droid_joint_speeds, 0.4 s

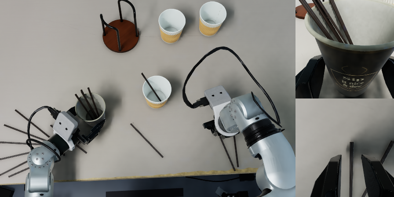R joints -76 -58 68 24 98 80 -13, 295 -196 25, 8 3 -100, 35 -94 0, 21. L joints -11 21 3 2 -10 10 -43, 328 124 41, 74 -63 -26, -65 -76 1, 61. Camera 65 -18 939, 32 0 -95, 1 -100 0

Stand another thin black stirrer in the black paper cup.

[0.05, 0.04, 0.03, 0.03, -0.09, -0.08, 0.08, 0.75, 0.00, 0.00, 0.00, 0.00, 0.00, 0.00, 0.00, 0.29]
